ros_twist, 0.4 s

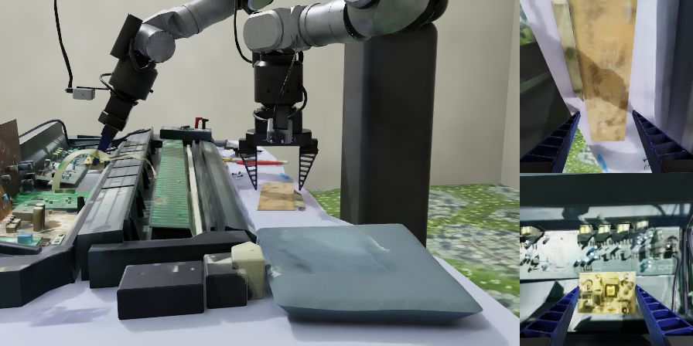R 526 -231 27, 51 1 -86, 0 -100 -1, 81. L 165 38 12, 0 0 -100, 98 -18 0, 81. Camera 354 1136 259, -14 -97 -20, -99 14 0

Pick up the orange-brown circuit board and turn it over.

right_twist: {linear: {x: -0.002, y: -0.001, z: 0.000}, angular: {x: 0.00, y: 0.00, z: 0.00}}
right_gripper: {position: 0.096}
left_twist: {linear: {x: 0.000, y: 0.000, z: 0.001}, angular: {x: 0.00, y: 0.01, z: 0.03}}
left_gripper: {position: 0.020}
